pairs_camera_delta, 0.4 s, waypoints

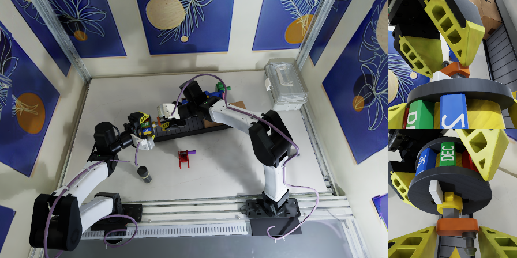R -128 -33 903, -87 29 41, -24 -96 18, 35. L -176 -13 898, 71 -47 53, 13 82 55, 83. Camera 941, -3 -53 -85

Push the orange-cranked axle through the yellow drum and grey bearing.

R: position x=-19 y=+7 z=-8 rotation rx=+0.3 ry=-3.2 rz=-0.7 grip=-12 | L: position x=+6 y=+3 z=-4 rotation rx=+0.1 ry=+1.5 rz=+1.4 grip=-11
